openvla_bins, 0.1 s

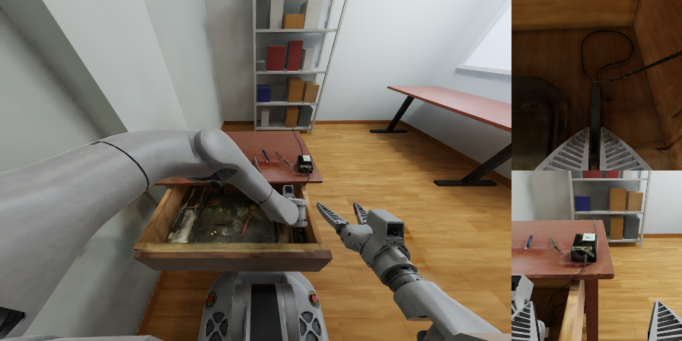R 288 124 506, 1 -36 93, 100 0 -1, 119. L 146 190 798, 4 17 98, 100 4 -5, 8. Base. Camera 513, -1 -74 -67

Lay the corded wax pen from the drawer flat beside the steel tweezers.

128 128 128 128 128 128 252 127 126 114 127 132 132 0 128 128 128
